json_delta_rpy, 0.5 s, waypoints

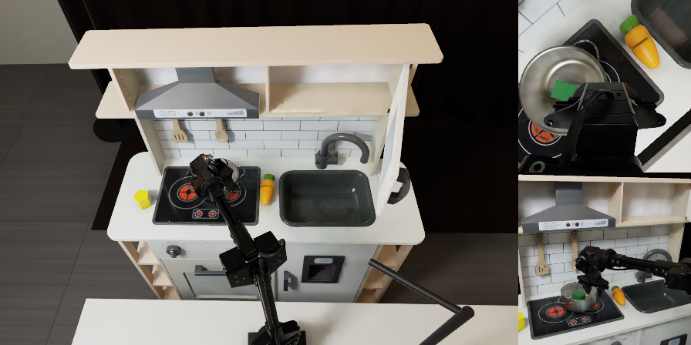R 362 106 70, 32 -29 -90, -69 -72 -2, 29. Camera -199 8 831, 62 2 -79, -1 -100 -4

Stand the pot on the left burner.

{"arm": {"position": {"x": -0.6, "y": -2.1, "z": -21.1}, "rotation": {"roll": -0.6, "pitch": 0.7, "yaw": -1.4}, "grip": 0.60}}
